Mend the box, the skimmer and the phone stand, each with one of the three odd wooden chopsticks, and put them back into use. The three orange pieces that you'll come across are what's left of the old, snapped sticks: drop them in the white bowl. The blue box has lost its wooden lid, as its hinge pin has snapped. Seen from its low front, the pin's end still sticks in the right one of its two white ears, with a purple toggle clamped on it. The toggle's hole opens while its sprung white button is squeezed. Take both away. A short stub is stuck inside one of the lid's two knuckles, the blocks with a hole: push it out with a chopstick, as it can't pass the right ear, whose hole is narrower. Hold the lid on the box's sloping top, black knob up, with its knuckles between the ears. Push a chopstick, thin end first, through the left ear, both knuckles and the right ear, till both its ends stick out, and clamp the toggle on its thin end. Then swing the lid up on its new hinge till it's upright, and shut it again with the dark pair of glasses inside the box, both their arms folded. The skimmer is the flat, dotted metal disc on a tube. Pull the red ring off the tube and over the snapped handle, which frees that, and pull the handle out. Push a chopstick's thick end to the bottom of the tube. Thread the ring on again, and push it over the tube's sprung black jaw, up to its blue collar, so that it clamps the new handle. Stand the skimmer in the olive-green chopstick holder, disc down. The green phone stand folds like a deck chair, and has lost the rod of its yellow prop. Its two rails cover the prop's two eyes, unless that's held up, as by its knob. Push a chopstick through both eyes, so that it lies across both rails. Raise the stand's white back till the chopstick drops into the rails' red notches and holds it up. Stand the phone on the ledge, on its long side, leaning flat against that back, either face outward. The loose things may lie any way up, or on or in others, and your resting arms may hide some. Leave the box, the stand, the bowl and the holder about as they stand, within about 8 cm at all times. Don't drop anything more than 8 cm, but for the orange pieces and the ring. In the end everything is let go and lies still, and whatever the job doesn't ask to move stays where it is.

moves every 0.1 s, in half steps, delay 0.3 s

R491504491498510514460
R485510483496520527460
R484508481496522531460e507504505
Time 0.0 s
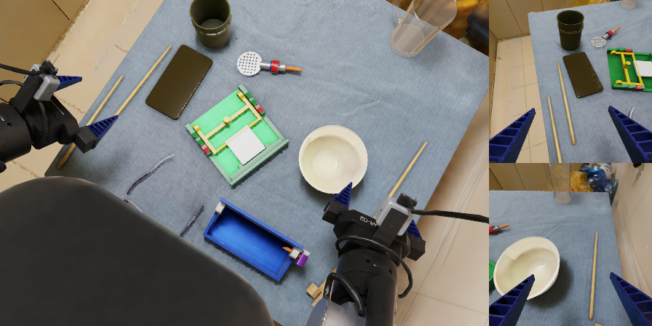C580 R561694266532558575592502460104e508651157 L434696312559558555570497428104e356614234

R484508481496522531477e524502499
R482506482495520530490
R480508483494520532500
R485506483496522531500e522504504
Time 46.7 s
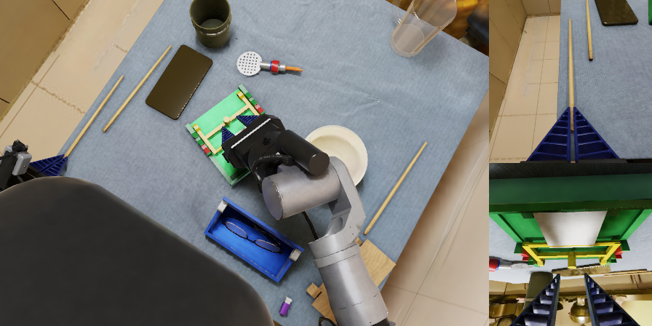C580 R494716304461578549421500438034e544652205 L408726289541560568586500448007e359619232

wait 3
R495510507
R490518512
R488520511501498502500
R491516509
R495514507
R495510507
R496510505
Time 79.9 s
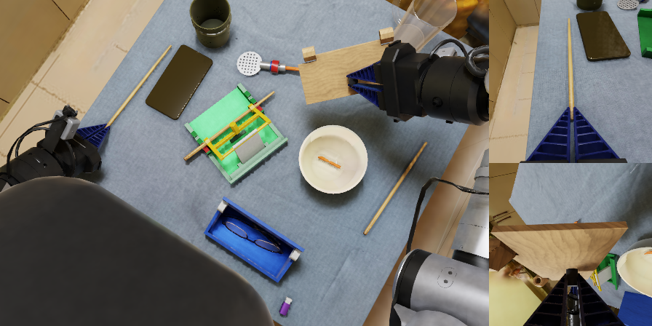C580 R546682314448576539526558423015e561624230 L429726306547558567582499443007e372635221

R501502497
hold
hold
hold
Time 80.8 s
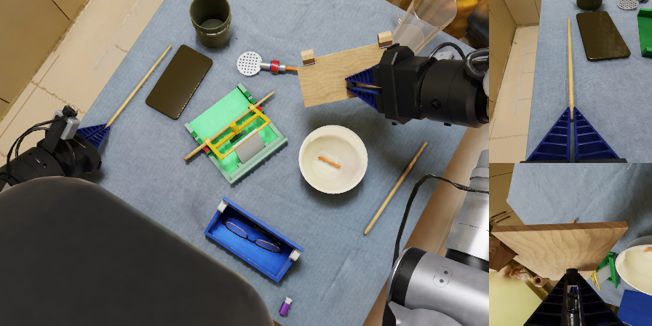C580 R545683312448576539523556421015e560628227 L429725306547558566582499442007e372634220

R465528448487518505490 L526464502511516503494
R468528451488516504490 L527470500511518503494
R468526451488516504490 L532472497511520503494
R465528448488518504490 L536472500513524504494
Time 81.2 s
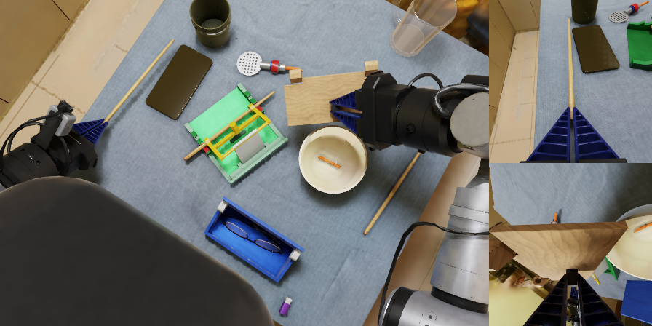C580 R538690302451578538510548413015e560637215 L432716306551556566578503437007e370630219

R466528450488514504490 L538474501514522502494
R466526450488514504490 L537474501514522502494
R466528448486518503490 L540474500513524504494
R466528450487516505490 L538474501513522504494
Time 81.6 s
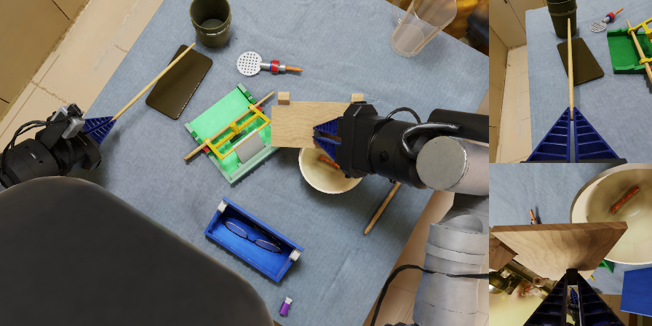C580 R531695292453580536498540408015e557644203 L438711306559551562568511427007e366628224

R465526453488516504490 L538476501513522503494
R462528448487518505490 L540476500515524503494
R463526449487514505490 L537478501515522503494
R480512474495508503490 L542478499515526503494
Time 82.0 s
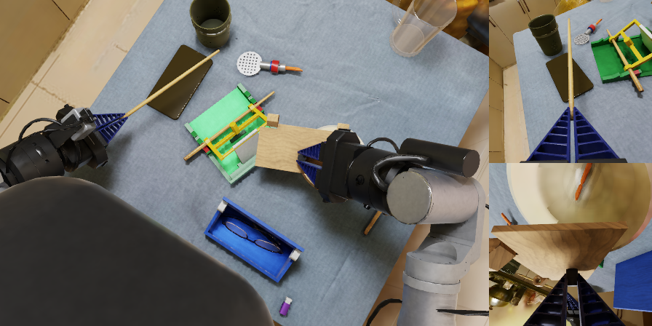C580 R525701282456583535484531406015e554648194 L445706306567548557555520419007e363627231

R493502495 L551476499518532504494
L556478500521534505494
L556482500521534505494
L554488500521534505494
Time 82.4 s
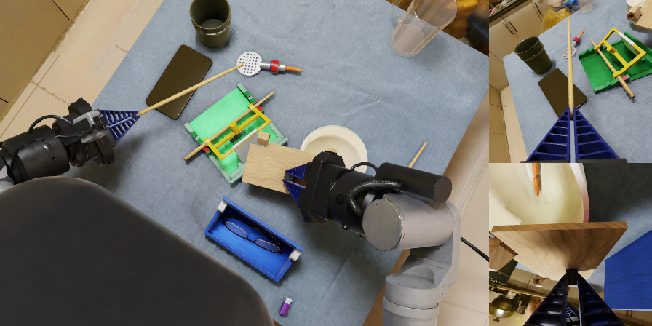C580 R520704275456583533477525406015e551651188 L454702306576544548537531413007e361626240

L554492500521534505494
L554496500521534505494
L554496500521534505494
L549500500518530504494
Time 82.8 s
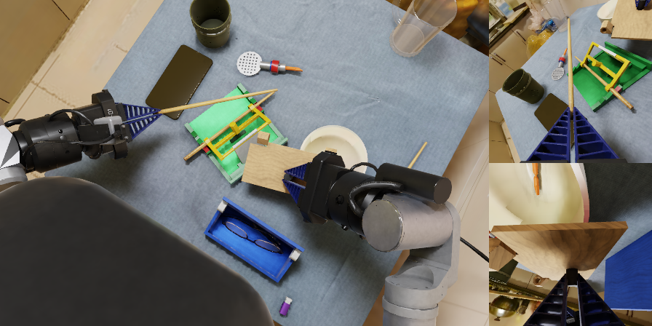C580 R520704275456583533477525406015e551651188 L466699305585541533511547412007e362626257

L540500500515526503494
L531500500513520504494e520494557
L519500502508512503494
L517500498504510500494
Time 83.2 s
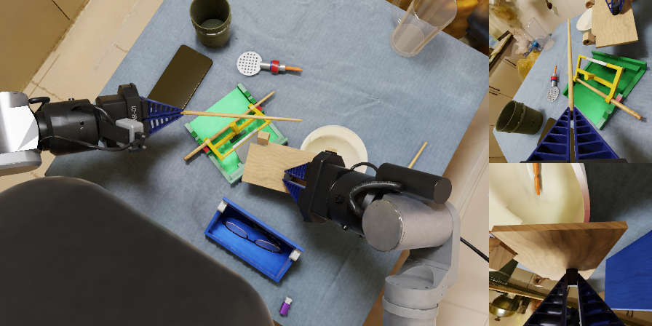C580 R520704275456583533477525406015e551651188 L475699305589540520492557418007e365626270

L517500498507510501494
L518500500507510501494
L513500500505510502494
L512500501505508502494
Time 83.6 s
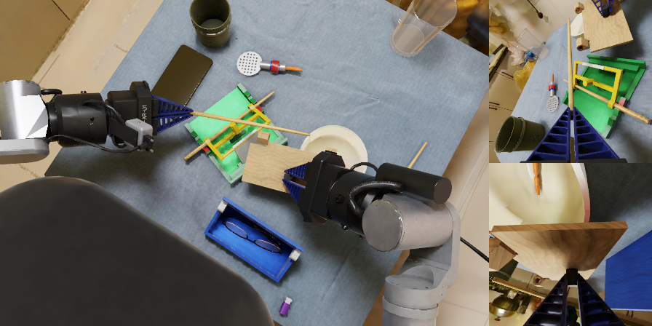C580 R520704275456583533477525406015e551651188 L479699305590540516486561422007e368625276

L512500501505506502494
L511500499504506503494
L511500499503508501494
L507500501503506501494
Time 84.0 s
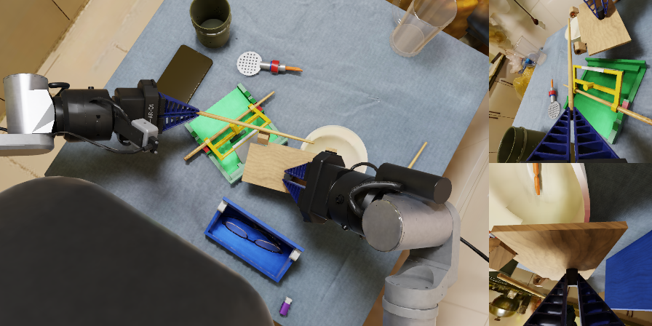C580 R520704275456583533477525406015e551651188 L481699305590541512481563425007e370625281

hold
hold
hold
hold
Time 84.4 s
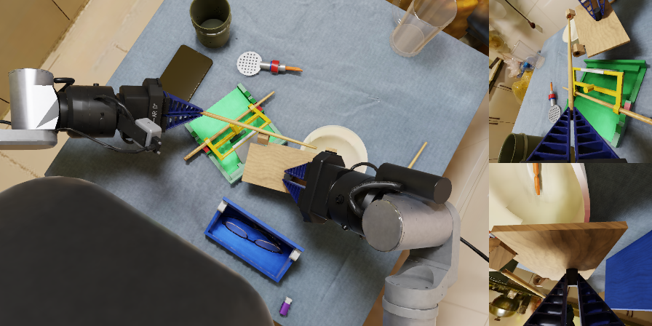C580 R520704275456583533477525406015e551651188 L482699305591541509479564426007e371625282

L505500497
L508500494501498502494
L511498495
L511498495
L515498494
L520498492
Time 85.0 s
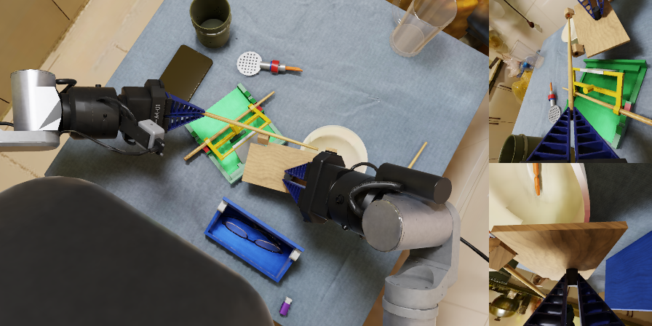C580 R520704275456583533477525406015e551651188 L483699304590542510478564427007e371626281

L523498493
L521498494
L523498493
L525496492
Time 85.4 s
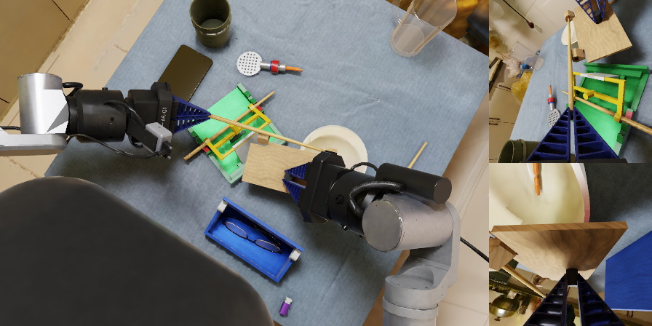C580 R521704275456583533477525406015e551651188 L487699303590542510478564426007e372629280

L523496493
L523496493
L498498501
L475498508
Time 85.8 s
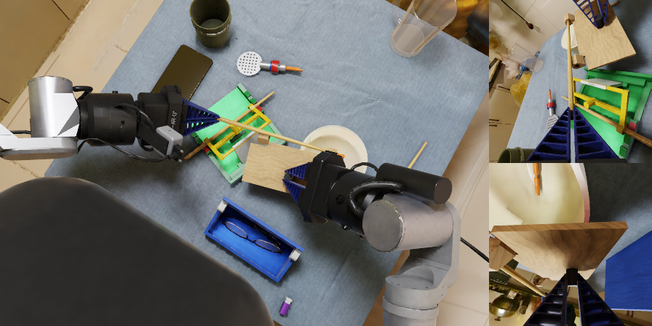C580 R520704275456583533477525406015e551651188 L492699302590542510478564426007e373631279

L465502511
L480502506
L484504504
L482502505
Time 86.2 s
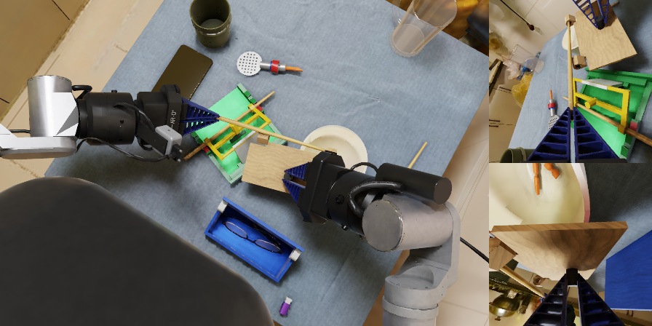C580 R520704275456583533477525406015e551651188 L488699303590542510478565427007e373630279

L480504506
L486502503
L488502504
L488502504
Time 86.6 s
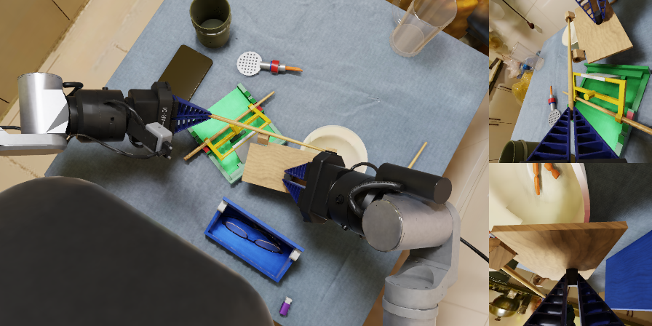C580 R520704275456583533477525406015e551651188 L485699304590542510478565427007e371627281

L488502504
L490500503
L492500502
L495502503
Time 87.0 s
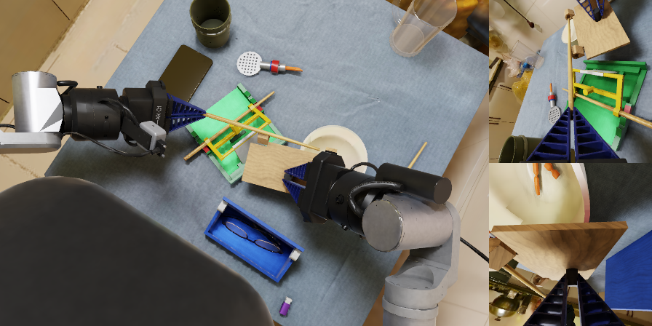C580 R520704275456583533477525406015e551651188 L483699304590542510478565427007e371625281

L496502502
hold
hold
hold
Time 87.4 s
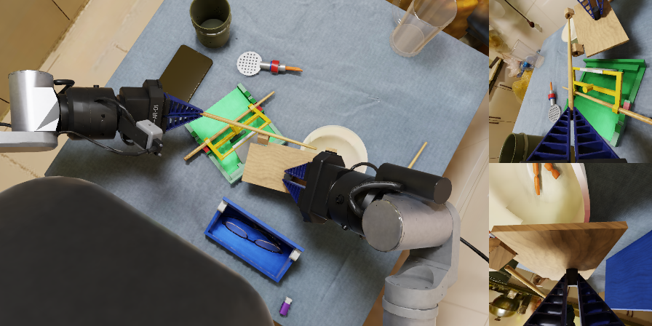C580 R520704275456583533477525406015e549652188 L482699305590542510478564427007e370625281

Re476514506
Re448528513
Re450526512
hold
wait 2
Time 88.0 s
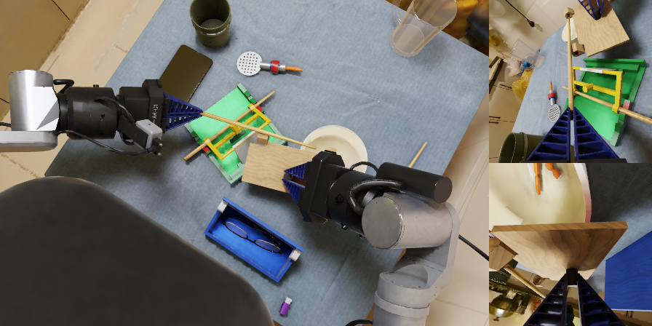C580 R520704276456583533477526406015e545654189 L482699305590542510478564426007e370625281

hold
hold
hold
hold
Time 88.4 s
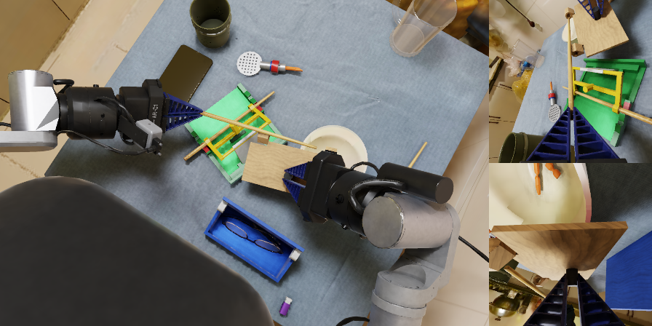C580 R520704276456583533477525406015e543654189 L482699305590542510478564426007e370625281

hold
hold
hold
R491486478498508505490
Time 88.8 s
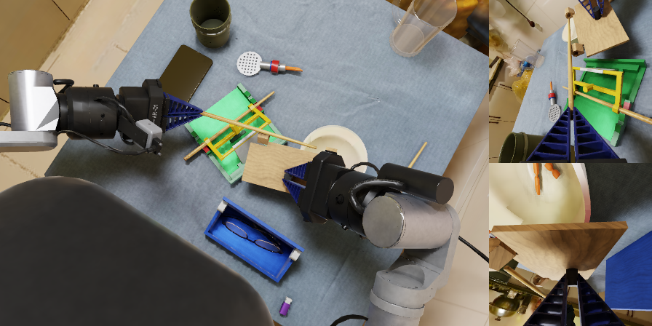C580 R520704275456583533477525406015e542655188 L482699305590542510478564426007e370625281

R483472453498516510490
R481458454498524514490
R484452463497530517490
R479456464498528514490e474494432
R475468456501524511490e470490423
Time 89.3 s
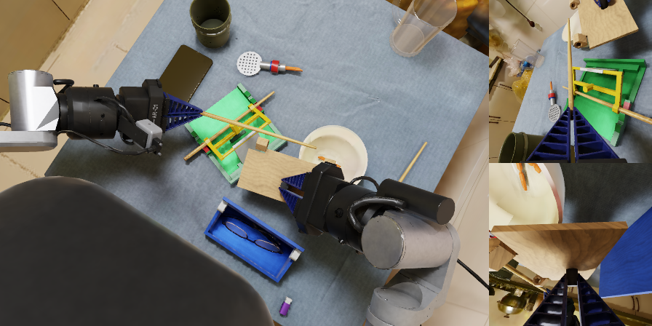C580 R518699269454581537465522409015e539655181 L482699305590542510478564426007e370625281

R471484452505514504490 L471502504504504498494
R467496449507508501490 L442502509507508496494
R470500455506506499490 L434508511508508498494
R466506450508502498490 L436506510508508498494
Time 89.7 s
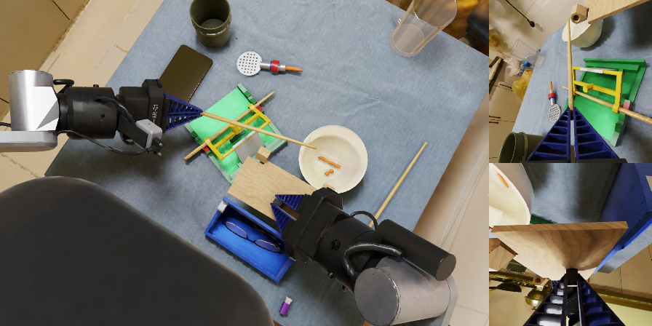C580 R513692260455577545449519416015e532654167 L480699305591541510479565427007e370623282

R461510446511500495490 L431506510508510498494
R463512445507502496490 L437506510508508498494
R461512446507500496490 L438508502508508498494
R460514444509500495490 L434510493510510497494
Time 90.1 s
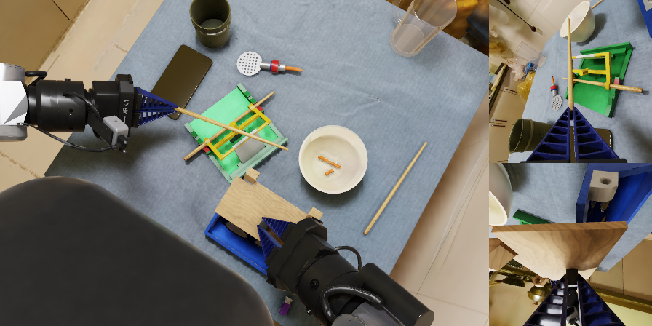C580 R506694249459575552448527419015e519647150 L465700308592538506475570433007e368616284

R464512451508500498490 L440512492509510500494
R474522466509500500490 L446516478508510498494
R483532480511498499490 L448516468510510497494
R486536480509498500490 L452520464508510498494
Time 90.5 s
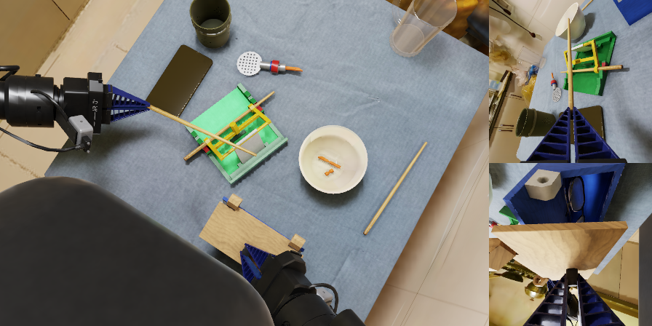C580 R500696240461573556449534421015e510638140 L454701308593537503473574439007e367615283

R489528488507500501490 L466514468507508496494e503508496
R493524490505500502490 L474512471505506497494e504508498
R495520494e511496495 L482510473504506498494
R495518496503500501490 L487508480504506498494
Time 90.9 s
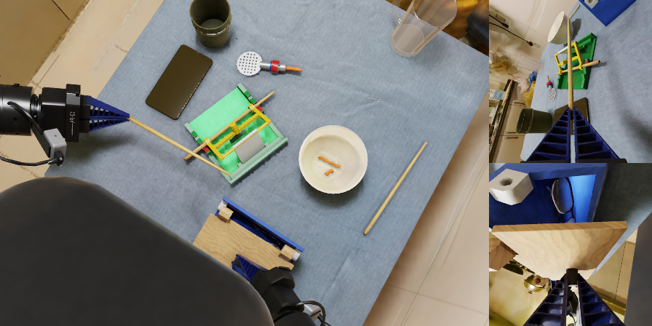C580 R497702237461568562451542423015e506633136 L444704301594534499470579447007e366616282

R495512498504498500490 L488508481
R496510497 L490506485502502499494
R497508499503500501490 L493504486
R498506501 L494504488502504499494
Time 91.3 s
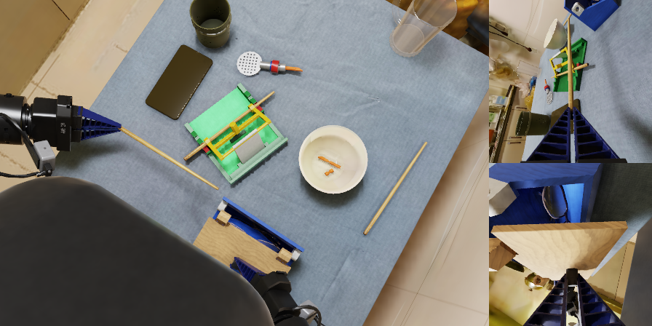C580 R496705236461567563451543424015e507632135 L441706298594534497469581449007e366618281

R497508499502500499490 L494502488
R497506499 L495502489
R496506497501500502490 L496502488502502499494
R497504499 L497504490
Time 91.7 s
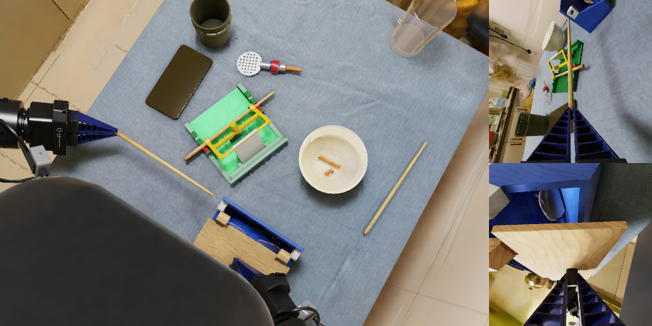C580 R496706236461566564452545425015e507632135 L440706296594533496469581451007e366618280

R499504498 L498502492
L499500494
L502500495
L502500495
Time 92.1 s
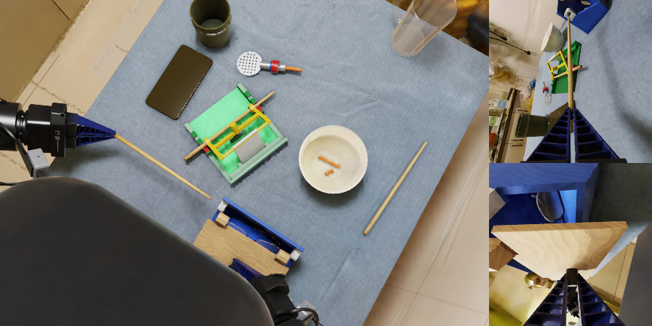C580 R496707235461565565452545425015e507632135 L439707295594533496469582452007e366619280

L502500495
L501498497
L501498497
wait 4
R504510507
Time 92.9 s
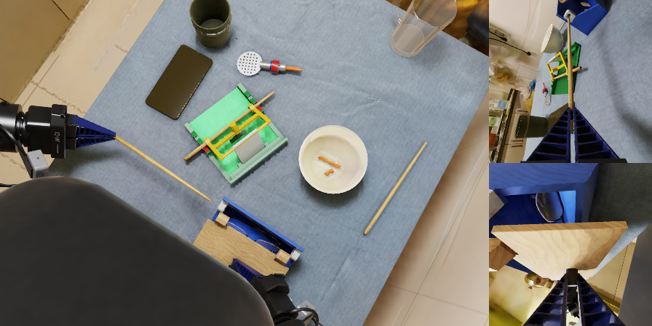C580 R496708236461565565452545425015e508633136 L439707295594533495469582452007e366619280

R507520514
R506516512
R504506503
R504502498
R505500497
R507502496
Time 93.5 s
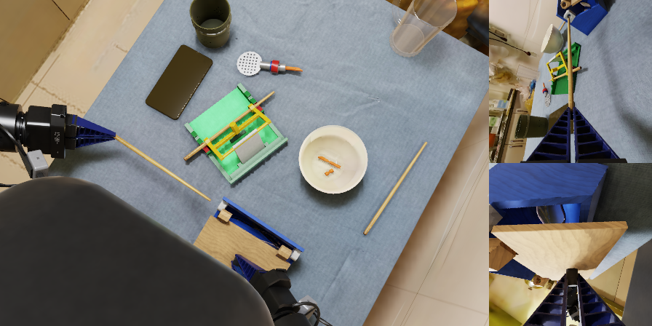C580 R497710237460565565452545425015e508635137 L439707295594533495469582452007e366619280

R507506501499500498490
R506512504497502495490
R505512506497504495490
R502510508498504496490
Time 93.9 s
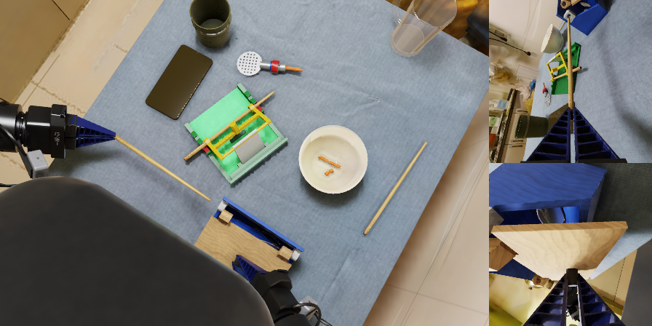C580 R498711237461566564452545425015e508635137 L439707295594533495469582452007e366619280

R501510506496504497490
R501510506496504497490
R501506506
hold
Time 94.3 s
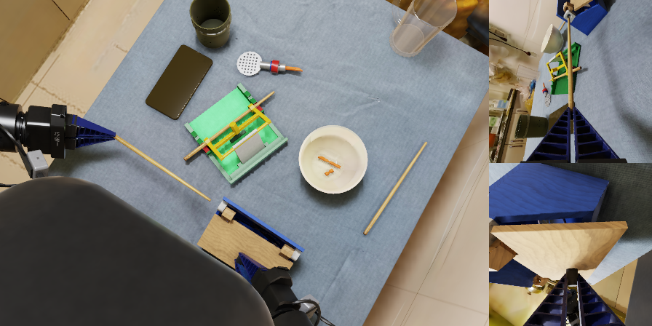C580 R499713238465568564452545425015e507636138 L439707295594533495469582452007e366619280

hold
hold
hold
R500500500499500498490 L500502500
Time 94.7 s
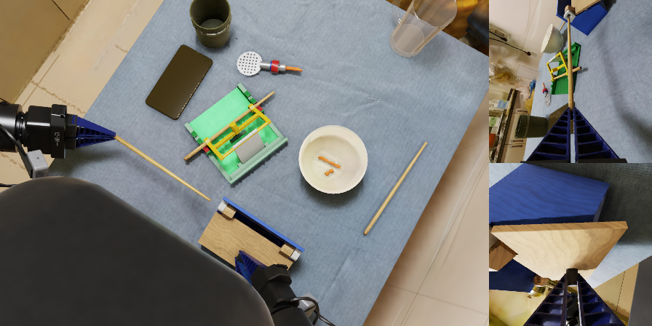C580 R499714239466569564451545425015e506637139 L439707295594533495469582452007e366619280

R502502499498502496490 L502504499500498500494
R500498500 L507504496
L512502494
L517498494
Re513496495 L519498493
Re513496495 L517500494
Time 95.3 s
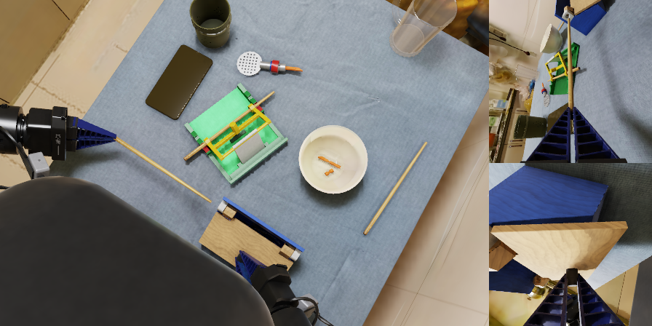C580 R499714239467570564451545425015e505636138 L440707293594534495468582452007e366619279

L517500494
L517498494
L517498494
L518496491
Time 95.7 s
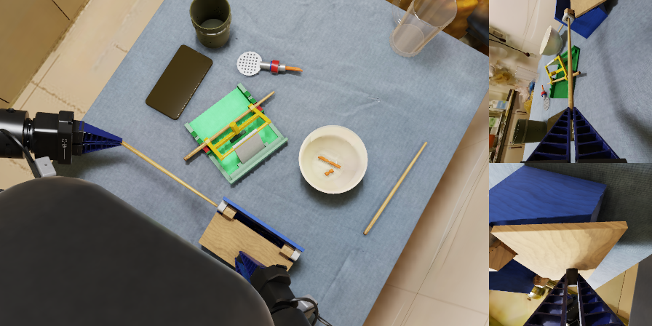C580 R499714239467570564451545425015e506636138 L443708291594534496468582452007e366619279

L519496488
R496498500 L519494488
R494498501 L520494486
R494498501 L520494486
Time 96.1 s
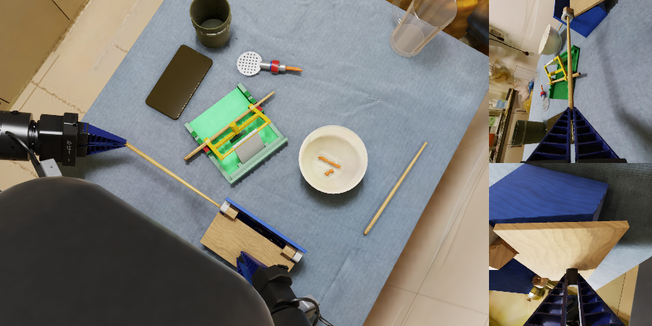C580 R500714238468570563452545425015e507636138 L445708291594535497468582452007e365619279

R492498502 L520494483
R492498502 L519494484
R492498502 L515494486
R492498502 L512494489
